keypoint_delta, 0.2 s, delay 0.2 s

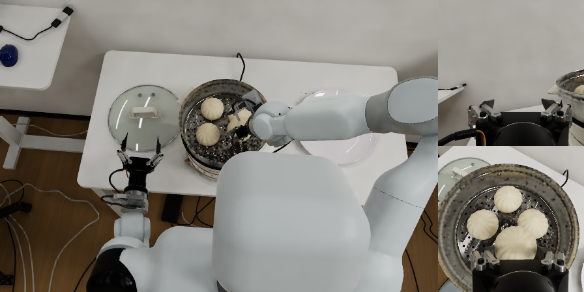R 72 1088 517, -22 91 35, 85 0 52, 76. L -229 1081 494, 2 5 100, 98 19 -3, 90. Camera 1309, 0 92 39, 100 0 0

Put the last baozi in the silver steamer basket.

R485536496505500500496500496
